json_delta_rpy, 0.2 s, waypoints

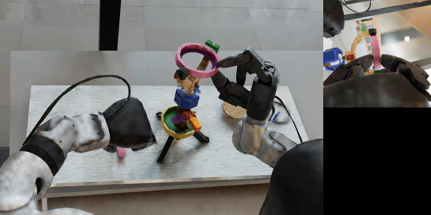R 341 -1 287, 35 92 17, 10 -21 97, 11, tips -18 90 121, -16 109 113, -53 60 56. L 299 143 103, 31 4 -95, 11 -99 0, 26, tips 2 65 127, 2 98 131, 42 40 58. Camera -135 202 780, 61 -16 -78, -8 -99 14

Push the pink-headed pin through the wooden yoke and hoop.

{"right": {"position": {"x": 0.1, "y": 0.1, "z": 0.0}, "rotation": {"roll": -0.1, "pitch": 0.1, "yaw": -0.1}, "grip": 0.00, "thumb": {"thumb_x": 0.1, "thumb_y": 0.3, "thumb_z": -0.2}, "index": {"index_x": -0.1, "index_y": 0.4, "index_z": 0.2}, "middle": {"middle_x": 0.0, "middle_y": 0.0, "middle_z": -0.1}}, "left": {"position": {"x": 1.0, "y": 1.2, "z": -8.4}, "rotation": {"roll": 0.2, "pitch": 0.6, "yaw": -0.1}, "grip": 0.34, "thumb": {"thumb_x": -0.1, "thumb_y": 0.6, "thumb_z": -0.1}, "index": {"index_x": -0.2, "index_y": -0.6, "index_z": -0.2}}}
